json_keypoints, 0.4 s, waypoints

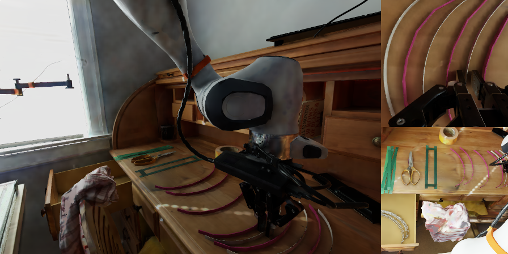R 529 -379 15, -2 1 -100, 5 100 1, 17. Camera 195 -562 316, 60 77 -20, 79 -62 -4
{"arm": {"points": [530.6, -380.9, 135.0, 527.7, -397.9, 14.8, 529.4, -360.9, 15.3]}}

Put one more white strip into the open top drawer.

{"arm": {"points": [532.3, -381.7, 132.7, 531.5, -391.5, 12.7, 532.8, -371.6, 12.7]}}
